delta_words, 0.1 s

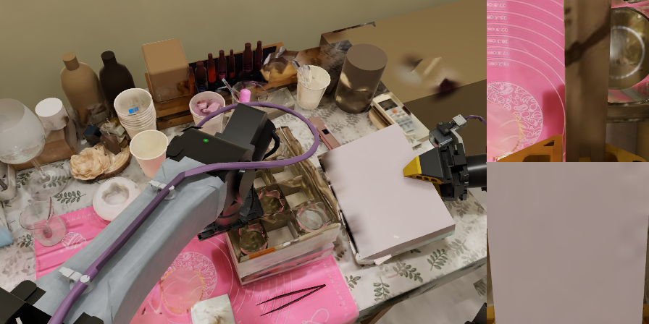R 305 615 401, -92 38 11, 39 92 8, 48. L -33 574 298, -5 96 27, 94 -4 33, 4. Camera 693, 0 82 58, 100 0 0

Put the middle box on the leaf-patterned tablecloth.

R left 1 down 9 tipleft 2 close 43 L left 2 down 29 tipnear 1 tipleft 4 close 4
